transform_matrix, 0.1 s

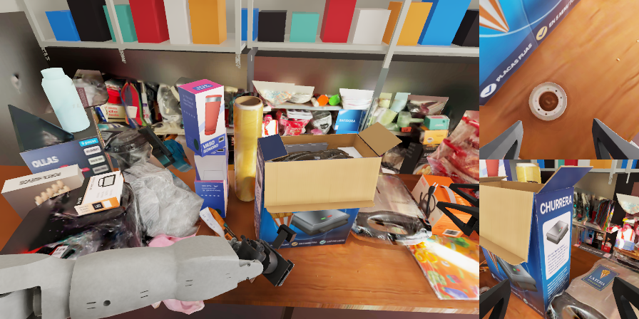R 560 -431 316, 75 65 -7, 66 -75 0, 89. L 540 -48 67, 41 -45 -79, -73 -68 1, 60. Base. Camera 153 59 711, 82 1 -58, 1 -100 0
right matrix: 0.053 0.656 0.753 0.560 0.044 -0.755 0.654 -0.431 0.998 -0.001 -0.069 0.316; gripper: 0.089
left matrix: 0.544 -0.731 0.413 0.540 -0.577 -0.683 -0.448 -0.048 0.610 0.006 -0.793 0.067; gripper: 0.060
base: 0.000 0.000 0.000

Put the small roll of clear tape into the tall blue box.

left matrix: 0.538 -0.728 0.425 0.553 -0.570 -0.685 -0.453 -0.053 0.621 0.002 -0.784 0.066; gripper: 0.062
base: 0.000 0.000 -0.001
